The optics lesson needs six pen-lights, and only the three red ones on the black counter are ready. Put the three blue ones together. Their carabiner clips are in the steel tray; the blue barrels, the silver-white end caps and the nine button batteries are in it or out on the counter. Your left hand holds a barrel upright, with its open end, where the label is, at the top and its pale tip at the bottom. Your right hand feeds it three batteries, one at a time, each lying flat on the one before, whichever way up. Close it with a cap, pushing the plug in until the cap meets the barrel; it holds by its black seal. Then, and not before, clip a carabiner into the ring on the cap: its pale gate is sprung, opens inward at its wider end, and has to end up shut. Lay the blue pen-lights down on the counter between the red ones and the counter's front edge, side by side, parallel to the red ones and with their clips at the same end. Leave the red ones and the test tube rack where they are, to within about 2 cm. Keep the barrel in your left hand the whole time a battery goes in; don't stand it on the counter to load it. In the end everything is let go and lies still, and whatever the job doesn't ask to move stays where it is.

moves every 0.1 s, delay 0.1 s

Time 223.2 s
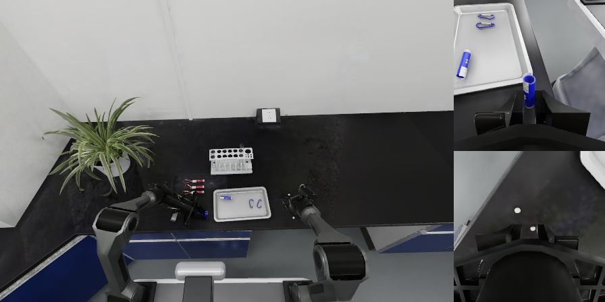C550 R567720342517594529434489574020 L468720337574565485484495401012

R504512496496499497500
R503511497497499498500
R502511497497498498500
R502511497496498498500
R502510497496498498500
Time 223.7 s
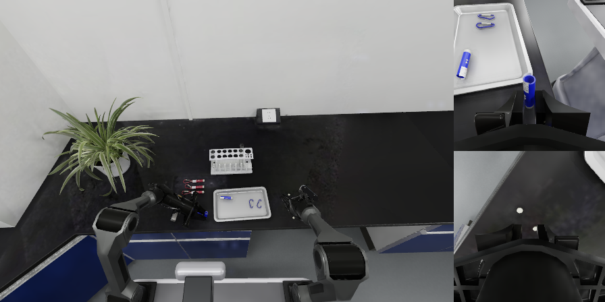C550 R568721342517594528434489575020 L468720337574565485484495401012

R502508497497498498500
R501504498
R500502499
hold
hold
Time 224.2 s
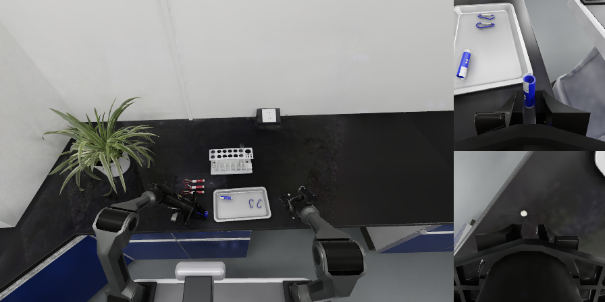C550 R568723341519595526433493574020 L468720337574565485484495401012

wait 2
R500506498498500500500
R500513496495500500500
R500517494494500500500
R500517494494501500500
R500515494494501500500
